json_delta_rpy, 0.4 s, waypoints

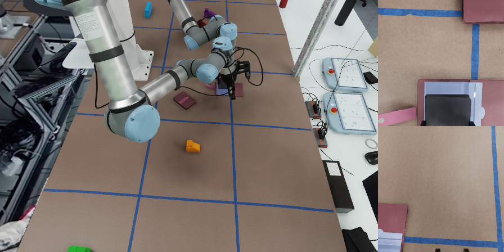R 589 -303 103, 29 1 -96, 2 -100 0, 31. L 551 -162 53, 5 -5 -100, 100 -2 5, 53. Camera 407 -1153 1001, -2 59 -81, 100 6 1

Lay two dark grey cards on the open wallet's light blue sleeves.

{"right": {"position": {"x": -0.1, "y": 0.1, "z": 0.2}, "grip": 0.36}, "left": {"position": {"x": 0.1, "y": 1.1, "z": -23.1}, "rotation": {"roll": 0.0, "pitch": 0.0, "yaw": -0.3}, "grip": 0.15}}
